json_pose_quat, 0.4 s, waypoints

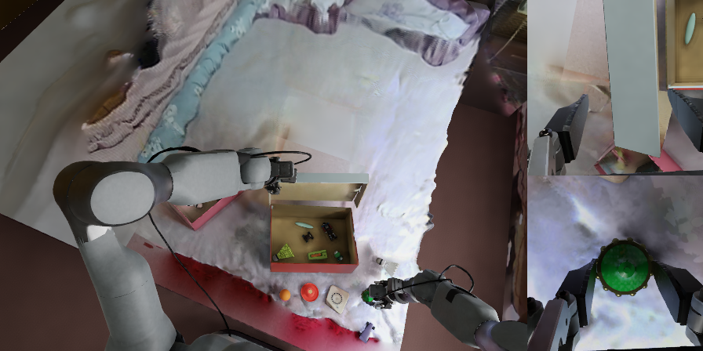R 387 -282 13, -8 30 -95, 96 26 0, 48. L 567 156 345, 44 -9 -89, -86 -33 -39, 65. Camera 120 29 1289, 41 17 -90, 38 -93 0
{"right": {"position": [0.387, -0.282, 0.013], "rotation": [0.125, -0.600, -0.785, -0.093], "gripper": 0.048}, "left": {"position": [0.567, 0.156, 0.345], "rotation": [0.095, -0.788, 0.571, -0.209], "gripper": 0.065}}

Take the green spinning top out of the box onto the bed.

{"right": {"position": [0.390, -0.282, 0.013], "rotation": [0.123, -0.601, -0.784, -0.094], "gripper": 0.035}, "left": {"gripper": 0.064}}
